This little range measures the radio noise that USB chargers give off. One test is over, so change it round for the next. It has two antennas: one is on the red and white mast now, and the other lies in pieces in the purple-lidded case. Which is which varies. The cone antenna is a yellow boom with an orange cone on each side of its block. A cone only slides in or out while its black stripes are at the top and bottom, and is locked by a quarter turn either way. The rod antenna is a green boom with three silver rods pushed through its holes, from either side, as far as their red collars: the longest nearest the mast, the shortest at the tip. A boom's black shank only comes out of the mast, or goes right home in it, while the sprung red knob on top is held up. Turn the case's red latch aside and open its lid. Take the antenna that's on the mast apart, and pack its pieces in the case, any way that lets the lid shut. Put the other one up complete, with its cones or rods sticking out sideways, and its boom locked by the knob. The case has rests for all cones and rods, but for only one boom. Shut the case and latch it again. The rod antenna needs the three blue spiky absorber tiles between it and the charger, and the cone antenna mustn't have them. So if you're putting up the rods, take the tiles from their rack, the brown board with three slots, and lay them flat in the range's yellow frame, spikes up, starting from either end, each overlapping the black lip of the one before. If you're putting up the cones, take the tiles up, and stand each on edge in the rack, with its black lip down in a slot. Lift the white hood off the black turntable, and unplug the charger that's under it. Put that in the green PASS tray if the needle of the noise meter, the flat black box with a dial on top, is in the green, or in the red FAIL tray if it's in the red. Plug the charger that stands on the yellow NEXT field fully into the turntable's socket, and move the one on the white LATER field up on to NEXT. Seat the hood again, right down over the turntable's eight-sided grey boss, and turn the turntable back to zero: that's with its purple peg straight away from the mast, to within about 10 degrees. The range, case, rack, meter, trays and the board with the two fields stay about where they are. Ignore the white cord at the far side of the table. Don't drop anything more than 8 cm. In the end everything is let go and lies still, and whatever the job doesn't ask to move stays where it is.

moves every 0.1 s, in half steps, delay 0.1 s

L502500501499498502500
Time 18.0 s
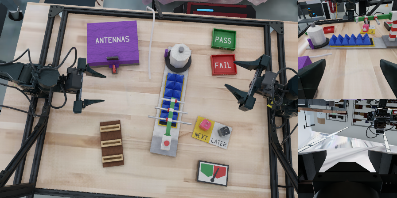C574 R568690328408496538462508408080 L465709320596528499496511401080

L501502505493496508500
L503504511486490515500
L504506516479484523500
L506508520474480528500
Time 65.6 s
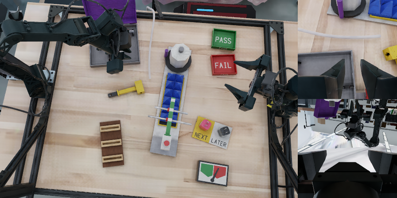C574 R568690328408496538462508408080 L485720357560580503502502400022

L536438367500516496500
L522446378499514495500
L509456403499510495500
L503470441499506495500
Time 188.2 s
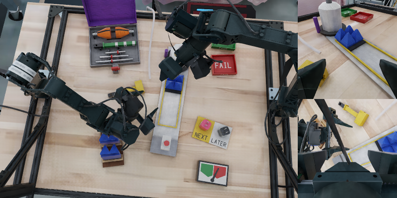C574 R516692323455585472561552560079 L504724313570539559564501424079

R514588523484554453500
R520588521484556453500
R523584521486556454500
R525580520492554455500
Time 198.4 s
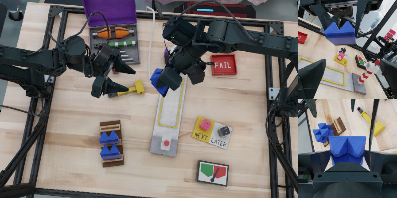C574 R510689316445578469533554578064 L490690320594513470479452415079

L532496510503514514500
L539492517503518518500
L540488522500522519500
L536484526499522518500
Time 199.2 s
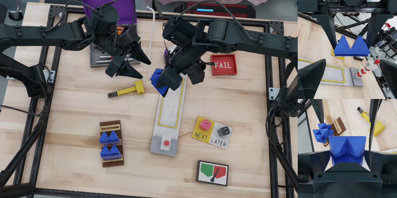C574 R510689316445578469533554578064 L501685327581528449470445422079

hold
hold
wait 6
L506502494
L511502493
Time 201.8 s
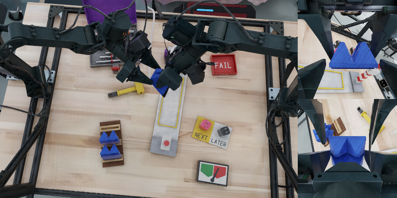C574 R510689316445578469533554578064 L509687323580528447469445423079

L501500498500502500491
L500500500500500500482
L500500500500500500482
L499500502500500500482
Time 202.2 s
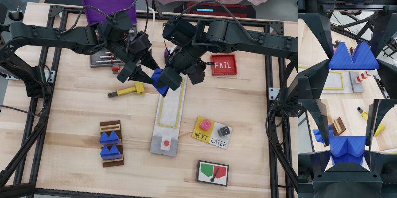C574 R510689316445578469533554578064 L509688322580528447468445423067

L500500500500500500482
L500500500500500500491
L500500500500500500491
L500500500500500500491
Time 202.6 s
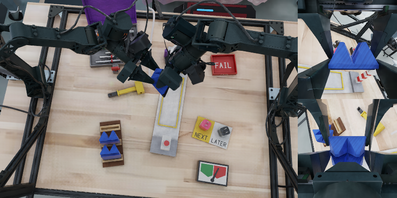C574 R510689316445578470533554578064 L509688322580528447468445423064

hold
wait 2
R500500500500500500517
R500500500500500500517
R525468513500500500513
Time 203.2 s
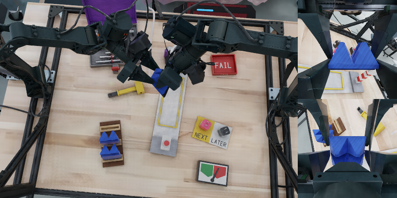C574 R510689316445578470533554578072 L509688322580528447468445423064

R549440527
R537452520
R513486506
R499502497
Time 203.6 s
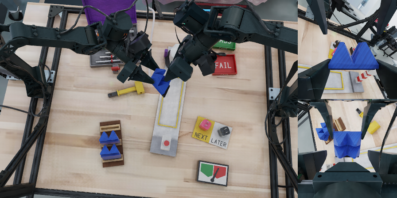C574 R517680320445578470533554578079 L509688322580528447468445423064

hold
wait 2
L501502498499498502490
L500504493495498509490
L498510485490496517490
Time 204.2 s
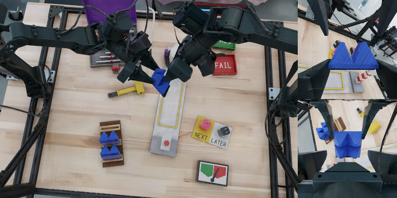C574 R516680320445578470533554578079 L509688322580529447469444423064

L496514476483492527490
L493520470479490534490
L488522465478488540490
L484526460477484547490
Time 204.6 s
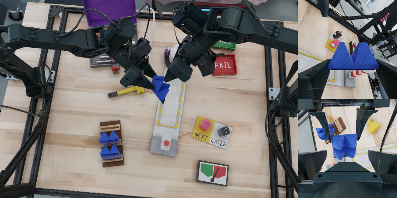C574 R516681320445578470533554578079 L508691317576539448486431429064

L477530456476480551490
L469530455476478556490
L460532455479476558490
L451532457483472560490
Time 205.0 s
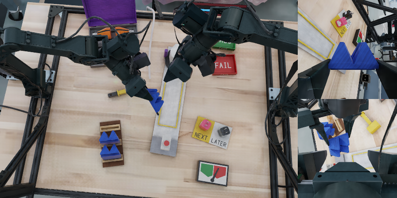C574 R516681320445578470533554578079 L503697309567555450518423439064

L443532459487470560490
L436528464493468559490
L430524472496468556490
L427520477501466552490
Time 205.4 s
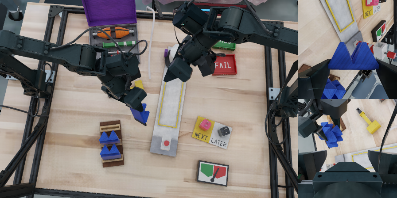C574 R516680320445578470533554578079 L490703300546578458564438454064

L425516485506466548490
L426510491511468544490
L428506499512470538490
L433502502514472532490
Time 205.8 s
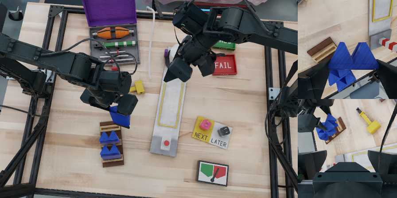C574 R516681320445578470533554578079 L475705297526592472589465469064

L441498504515474525490
L451496508515478521490
L460496508512484514490
L470496507510488511490
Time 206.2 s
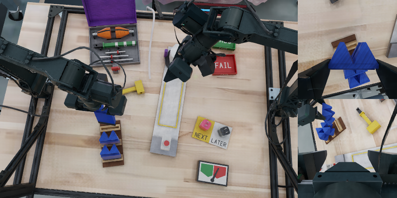C574 R516681320445578470533554578079 L463704297513598485597484482064

L482496506506492506490
L493498503
hold
hold
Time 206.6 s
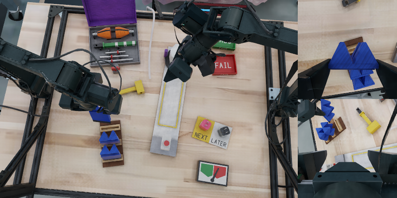C574 R516681320445578470533554578079 L460704298510599489598489486064

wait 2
L502502497503498502490
L507510492509492508490
L511522486518484513490
L514530480523476516490
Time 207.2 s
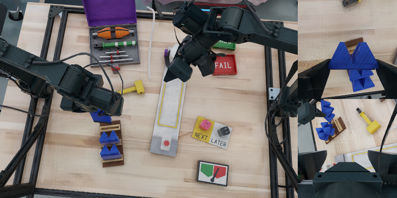C574 R516681320445578470533554578079 L461704297508599492599491487064

L516538477530472516490
L517538473533472511490
L515538474534476506490
L511530478526482504490
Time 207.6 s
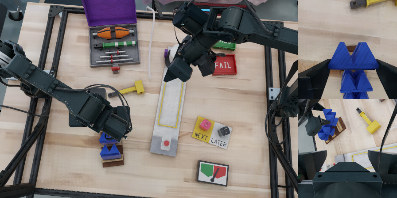C574 R516681320445578470533554578079 L464712293498599513600502503064

L508520486516490500490
L503508495507496500490
hold
hold
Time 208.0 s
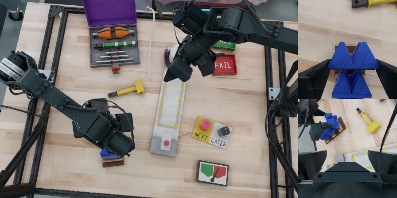C574 R516681320445578470533554578079 L466716289496597526599501512064

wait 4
L500504500
L500508500
L498510499
L498508499
L500506500
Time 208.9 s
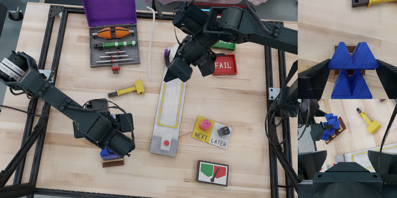C574 R516681320445578470533554578079 L466717289496597526599501512064

L500508500
L500508500
L500506500
L500506500
